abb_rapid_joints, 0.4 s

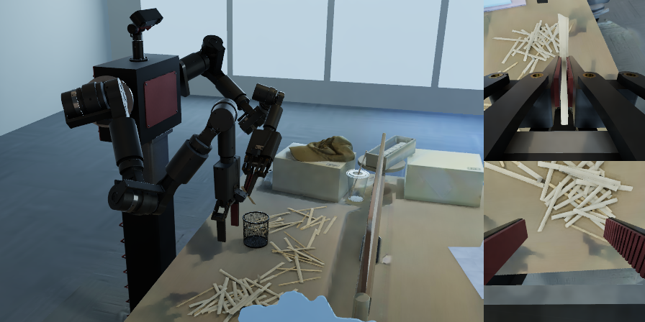R joints -69 60 127 -110 45 143 16, 446 -434 181, 0 2 -100, -1 -100 -2, 86. L joints 21 99 -57 -67 -61 66 25, 416 -195 212, -6 -75 -66, -100 9 0, 6. Camera 943 -1675 885, -32 88 -34, 94 35 0
T_ROB_R: MoveAbsJ [-69.1,60.5,126.6,-110.1,45.4,142.5,16.0], vmax, fine, tool0;
T_ROB_R: g_MoveTo 85.6;
T_ROB_L: MoveAbsJ [21.3,98.9,-57.0,-66.6,-61.3,66.4,24.5], vmax, fine, tool0;
T_ROB_L: g_MoveTo 5.6;

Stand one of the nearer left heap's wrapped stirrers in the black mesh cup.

T_ROB_L: MoveAbsJ [24.1,98.5,-57.7,-67.3,-61.7,64.4,27.0], vmax, fine, tool0;
T_ROB_L: g_MoveTo 2.0;
